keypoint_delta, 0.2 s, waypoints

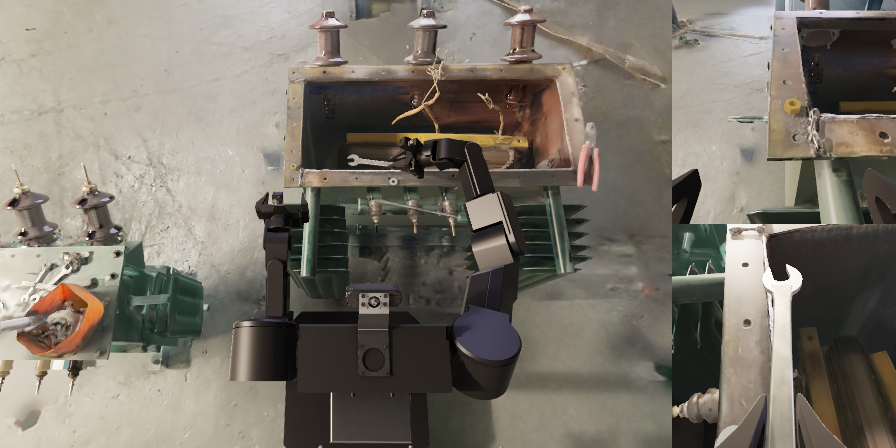R 150 1105 545, -81 57 11, 14 1 99, 18. L -164 1103 442, 2 36 93, 100 -1 -2, 99. Camera 1350, -1 95 31, 100 2 0

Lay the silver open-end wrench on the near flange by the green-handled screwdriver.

R563494499505502510498502475
